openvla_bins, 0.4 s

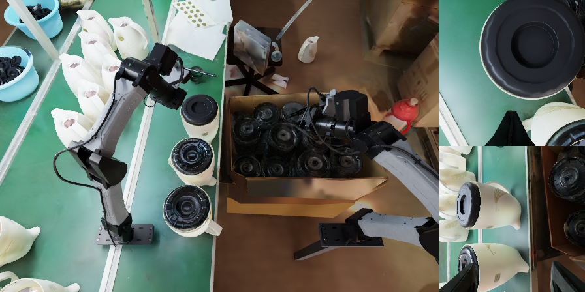R 238 -76 783, -60 -20 78, 68 39 62, 57. L -140 -146 842, 23 14 96, 87 41 -27, 0. Camera 950, -2 -49 -87

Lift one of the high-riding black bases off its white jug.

63 130 138 128 82 165 104 153 125 131 128 132 139 0
